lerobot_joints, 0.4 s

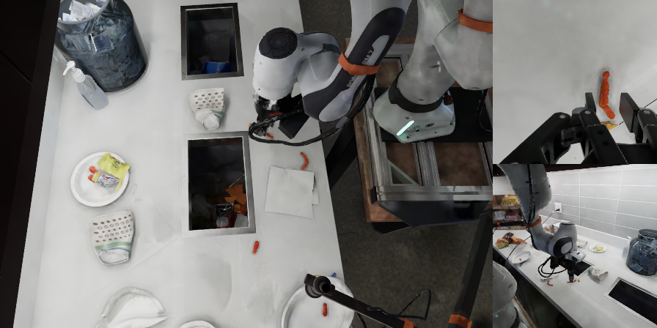R joints 13 3 -4 -160 -1 164 47, 375 60 36, 1 0 -100, 61 79 0, 31. Camera 431 499 904, 0 -36 -93, -100 0 0
{"j1.pos": 13.2, "j2.pos": 2.6, "j3.pos": -4.2, "j4.pos": -160.2, "j5.pos": -1.1, "j6.pos": 164.3, "j7.pos": 46.7, "grip.pos": 36}

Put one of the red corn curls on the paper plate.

{"j1.pos": 13.2, "j2.pos": 7.0, "j3.pos": -3.4, "j4.pos": -159.3, "j5.pos": 0.8, "j6.pos": 167.4, "j7.pos": 46.3, "grip.pos": 35}
